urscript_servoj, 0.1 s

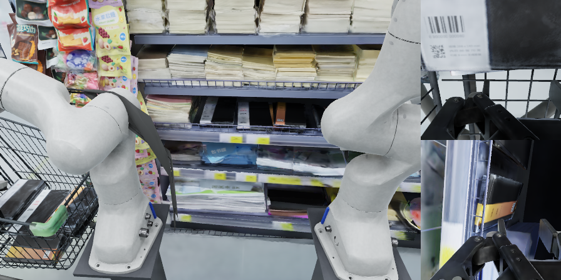R joints -14 -2 -9 -168 141 131 -81, 417 -383 110, 86 15 -48, 47 8 88, 44. L joints 78 68 1 -87 12 148 -106, 103 912 -201, -15 -10 -98, -12 -99 12, 70. Camera -525 -3 700, 80 9 -59, 8 -100 -5
servoj([-0.2485, -0.0390, -0.1632, -2.9335, 2.4608, 2.2881, -1.4200]) # right
rq_move(127) # right
servoj([1.3547, 1.1857, 0.0239, -1.5132, 0.2014, 2.5786, -1.8487]) # left
rq_move(51) # left

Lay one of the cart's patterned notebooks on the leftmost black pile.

rq_move(126) # right
servoj([1.3583, 1.1898, 0.0223, -1.5011, 0.2002, 2.5713, -1.8458]) # left
rq_move(53) # left
